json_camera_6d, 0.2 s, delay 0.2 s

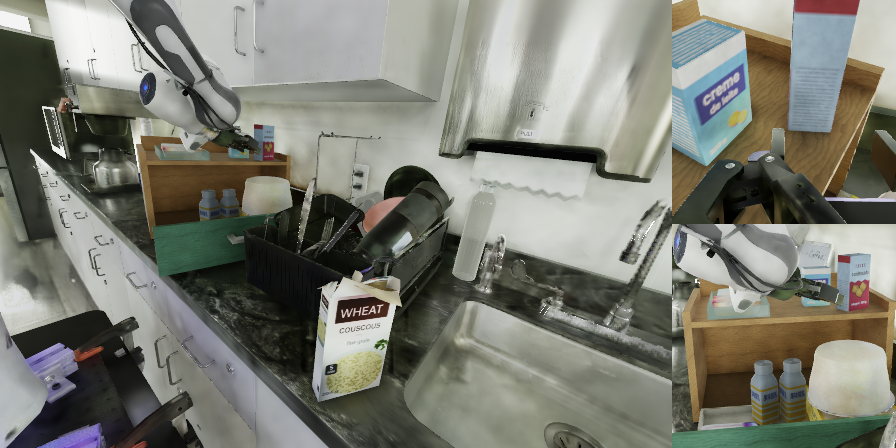R -285 -247 890, 34 12 93, 92 18 -36, 62. Camera 352, 9 -94 -32
{"arm": {"position": [-0.285, -0.247, 0.890], "rotation": [0.214, -0.976, 0.045, 0.915, 0.184, -0.359], "gripper": 0.062}}

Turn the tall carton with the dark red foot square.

{"arm": {"position": [-0.290, -0.256, 0.896], "rotation": [0.215, -0.976, 0.037, 0.923, 0.191, -0.334], "gripper": 0.062}}
